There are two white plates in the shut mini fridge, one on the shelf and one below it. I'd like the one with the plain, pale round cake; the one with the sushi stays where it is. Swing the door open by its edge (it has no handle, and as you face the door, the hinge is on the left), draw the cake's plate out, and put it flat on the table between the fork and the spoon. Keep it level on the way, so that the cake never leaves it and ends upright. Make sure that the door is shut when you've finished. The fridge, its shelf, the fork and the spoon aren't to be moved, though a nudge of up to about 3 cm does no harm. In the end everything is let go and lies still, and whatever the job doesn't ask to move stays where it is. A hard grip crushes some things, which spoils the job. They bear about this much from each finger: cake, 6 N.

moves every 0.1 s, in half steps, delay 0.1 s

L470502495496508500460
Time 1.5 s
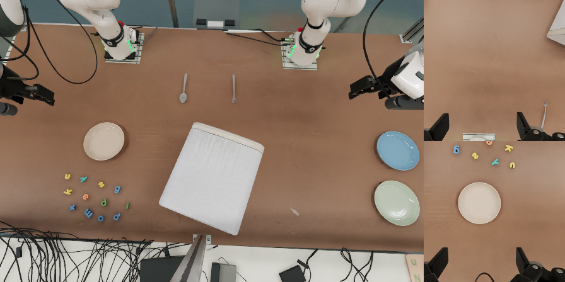C572 R363652333492599509400491503089e367593444 L614643333497599513400497499088e626590440

L442506492492516502460
L413508488490522502460
L426510491492520502460
L424512491490522502460
L423512489490524502460
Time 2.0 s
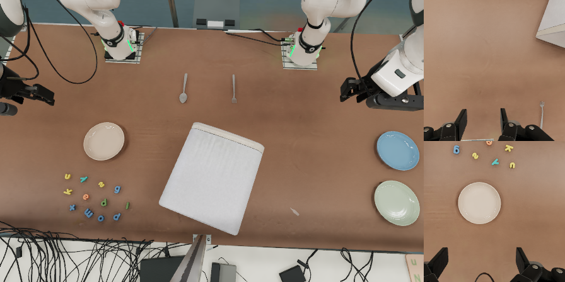C572 R363652333492599509400491503089e367593444 L602644331497600509400497508036e624591440

L415512487488526502464
L434510493490522502480
L432512491490522502491
L429512489490524502500
L417512485488526502500
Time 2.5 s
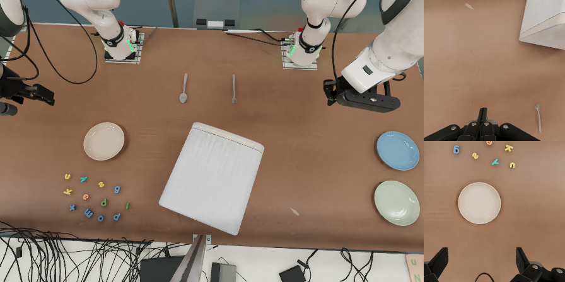C572 R363652333492599509400491503089e367593444 L587645329496600503402496521000e622591440

L431510489490522502500
L429512489490522500500
L427510487488524500500
L419510483486528501500
L437508487488522500500
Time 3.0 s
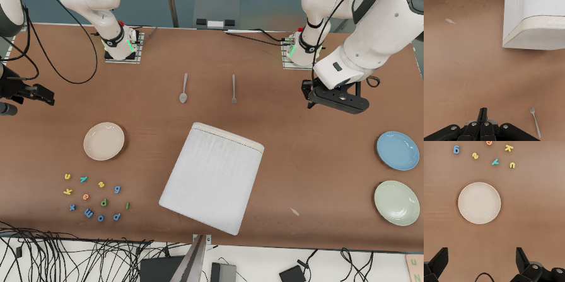C572 R363652333492599509400491503089e367593444 L571647327493600497406495534000e620591439

L435510487488522498500
L431510483488524498500
L421510481486528499500
L435506483488522498500
L431506481488524498500
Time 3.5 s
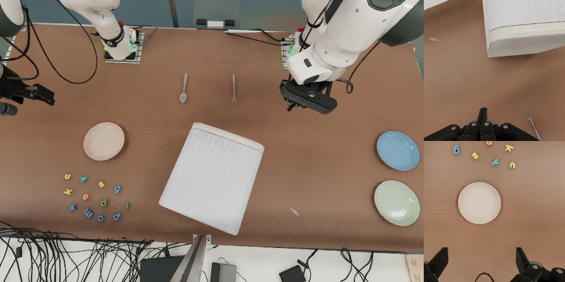C572 R363652333492599509400491503089e367593444 L557649326491599492412496546000e617592437

L427502477488524498500
L417502473486528499500
L431500475488522498500
L427502475488522498500
L423502473488524500500
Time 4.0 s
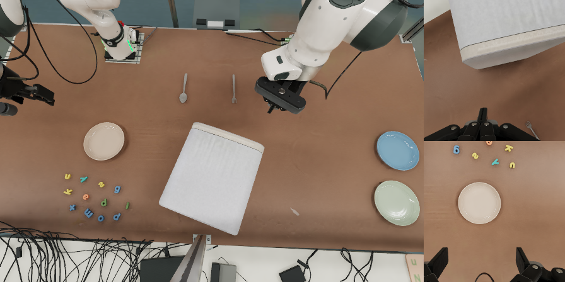C572 R363652333492599509400491503089e367593444 L543651325489599488418498557000e613594434

L413502472486526501500
L429500475488522500500
L425502475488522500500
L421502473486524501500
L413502472484528501500
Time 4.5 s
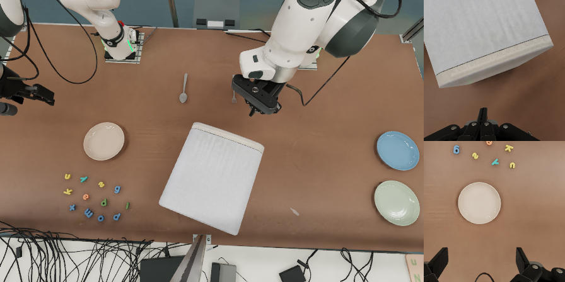C572 R363652333492599509400491503089e367593444 L529652323485597483426500568000e609597430

L427500475488522498500
L423500475488522500500
L419500473486524501500
L413500472486526501500
L425500475488522500500
